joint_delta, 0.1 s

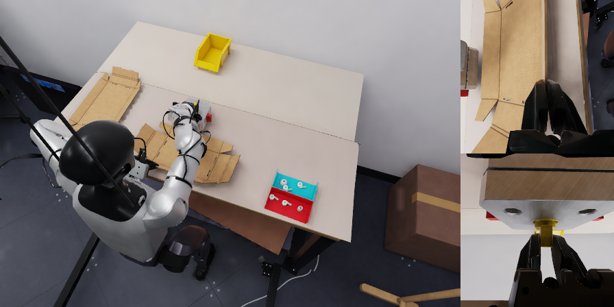R joints -103 -12 109 46 -35 -10 34, 442 31 91, 77 10 -63, -10 99 3, 12. L joints -64 79 -104 -53 -20 32 22, 196 67 33, 51 -56 -65, -79 -2 -61, 3. Camera -145 -360 937, 46 19 -86, 38 -92 0

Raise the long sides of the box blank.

R525511516522481529499488 L500500500500500500500497
